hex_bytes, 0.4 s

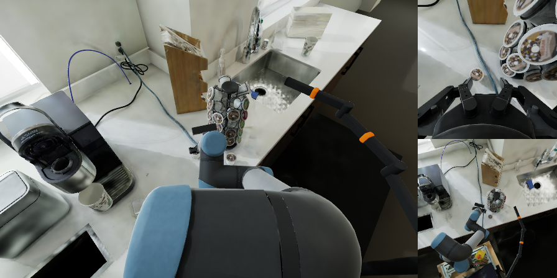R -20 719 456, -13 87 48, 97 0 26, 68. Camera 817, 0 82 58, 100 0 0

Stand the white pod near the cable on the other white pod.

564BF56C97FE7F97FF33D
